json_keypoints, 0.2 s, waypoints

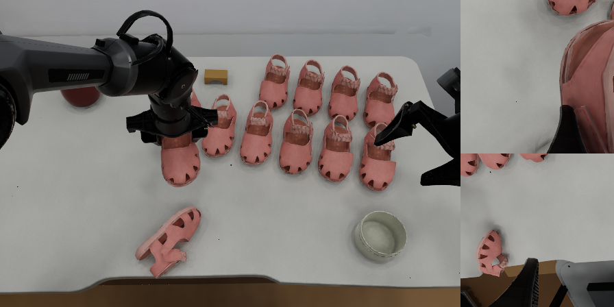R 270 -256 226, 10 47 -88, -45 -76 -46, 97. L 358 111 169, 21 5 -98, 10 -99 -3, 57. Camera -8 24 712, 52 -1 -86, -3 -100 0
{"right": {"points": [257.4, -313.0, 331.2, 295.9, -211.9, 253.1, 243.8, -301.0, 199.1]}, "left": {"points": [333.0, 105.3, 286.1, 362.4, 73.1, 167.9, 354.5, 149.3, 170.0]}}

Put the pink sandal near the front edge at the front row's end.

{"right": {"points": [257.4, -313.0, 331.3, 296.3, -211.6, 253.5, 243.8, -301.2, 199.0]}, "left": {"points": [368.1, 129.7, 280.2, 396.2, 112.4, 163.4, 395.8, 148.4, 163.6]}}
